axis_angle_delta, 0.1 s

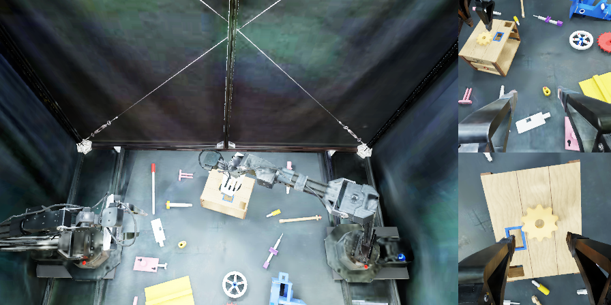R 215 -9 151, 10 25 -96, 93 -37 0, 58. L 36 248 263, 10 -83 -55, -99 -5 -9, 46. Camera -214 21 1231, 45 -3 -89, 0 -100 3

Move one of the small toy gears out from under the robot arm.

right position: -0.1 -0.1 -2.3; rotation: -0.91 0.27 0.30 1.5; gripper: 5.9
left position: 0.0 0.0 0.0; gripper: 4.5
